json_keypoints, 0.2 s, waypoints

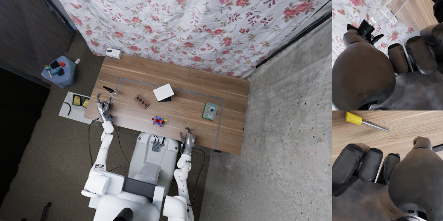R 407 -212 94, 39 44 -81, -78 62 -4, 41, tips -30 -145 236, -28 -196 235, 0 -139 141, 17 -145 132, 34 -150 121. L 531 502 132, 96 -20 -20, 19 98 -8, 83, tips -53 123 235, -54 222 233, -8 139 139, 10 147 132, 30 150 125. Camera 310 -83 1305, 19 5 -98, 25 -97 0
{"right": {"points": [360.5, -264.4, 190.7, 430.9, -230.5, 94.6, 383.3, -192.6, 92.4], "thumb": [-29.7, -144.8, 235.7], "index": [-27.7, -196.2, 234.9], "middle": [-0.3, -138.9, 141.4], "ring": [17.4, -144.6, 131.6], "little": [34.0, -149.8, 121.2]}, "left": {"points": [416.3, 525.6, 156.1, 541.2, 552.1, 128.2, 521.8, 451.0, 136.7], "thumb": [-53.1, 123.2, 235.5], "index": [-54.0, 222.5, 232.9], "middle": [-8.4, 139.1, 139.3], "ring": [9.9, 146.7, 132.5], "little": [30.1, 149.7, 124.9]}}

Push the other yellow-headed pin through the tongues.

{"right": {"points": [351.8, -292.3, 189.8, 420.4, -259.5, 94.0, 385.5, -227.5, 91.7], "thumb": [-27.1, -151.1, 234.1], "index": [-25.2, -188.1, 233.4], "middle": [-0.3, -139.0, 141.4]}, "left": {"points": [416.3, 525.5, 156.0, 541.4, 553.0, 128.0, 521.7, 450.0, 136.8], "thumb": [-52.9, 123.5, 235.6], "index": [-53.7, 221.8, 233.0], "middle": [-8.4, 139.1, 139.4]}}
